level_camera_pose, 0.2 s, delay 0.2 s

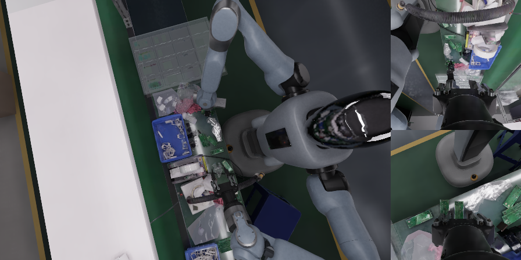R 85 1180 266, 10 99 -1, -13 0 -99, 35. L 95 831 -49, -20 70 68, -96 0 -28, 45. Camera 1200, 0 99 13, 100 0 0
R521795317510599499487500401035 L524708238480570568404500472045

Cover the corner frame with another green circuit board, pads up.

R521786317510599499487500401035
